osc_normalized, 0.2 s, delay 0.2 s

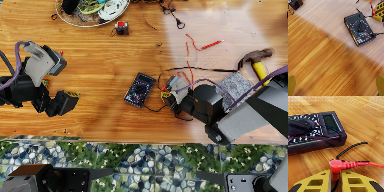R 304 -33 15, 60 69 -40, 77 -64 5, 8. L 251 241 195, 50 -47 -73, -72 -69 -5, 93. Camera 62 14 572, 38 5 -93, 3 -100 -4

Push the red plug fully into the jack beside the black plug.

[0.002, 0.005, 0.010, 0.000, 0.000, 0.000, 1.00, 0.000, 0.000, 0.000, 0.000, 0.000, 0.000, -1.00]
